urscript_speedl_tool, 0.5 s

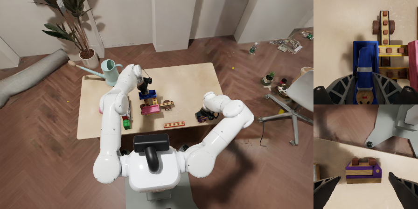R 324 1251 551, 0 100 0, -95 0 -31, 81. L -99 1124 696, 26 97 5, 18 0 -98, 25. Camera 1304, -2 89 46, 100 2 0

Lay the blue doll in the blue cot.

speedl(in_tool([0.000, 0.000, 0.000, 0.00, 0.00, 0.00]), a=5) # right
rq_move(0) # right
speedl(in_tool([-0.003, 0.001, 0.024, -0.01, 0.05, 0.02]), a=5) # left
rq_move(255) # left
